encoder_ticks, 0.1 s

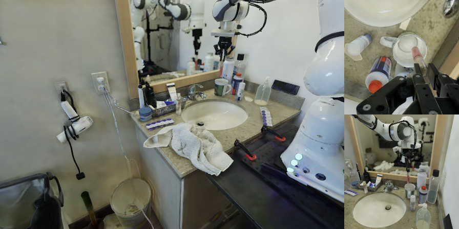R joints -16 28 -7 -86 2 116 43, 652 -253 256, 1 -3 -100, 92 40 0, 16. Camera -104 622 498, 72 -46 -51, -54 -84 0
1870,2371,1973,1069,2074,3367,2533,16

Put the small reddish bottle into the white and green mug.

1857,2414,1980,1134,2086,3329,2509,0
